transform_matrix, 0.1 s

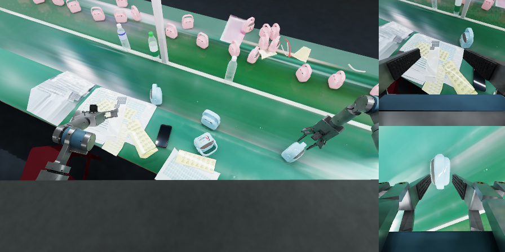R 421 -590 159, 2 0 -100, 81 58 1, 50. L 563 409 263, 72 2 -69, 2 -100 -1, 93. Base. Camera 55 0 1015, 48 0 -88, 0 -100 0
right matrix: -0.583 0.812 0.015 0.421 0.813 0.583 0.003 -0.590 -0.006 0.014 -1.000 0.159; gripper: 0.050
left matrix: 0.690 0.025 0.724 0.563 0.011 -1.000 0.023 0.409 0.724 -0.008 -0.690 0.263; gripper: 0.093
base: 0.000 0.000 0.000

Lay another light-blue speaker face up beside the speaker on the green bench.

right matrix: -0.585 0.811 0.003 0.416 0.811 0.585 0.003 -0.589 0.001 0.004 -1.000 0.133; gripper: 0.052
left matrix: 0.691 0.025 0.723 0.563 0.012 -1.000 0.024 0.408 0.723 -0.008 -0.691 0.263
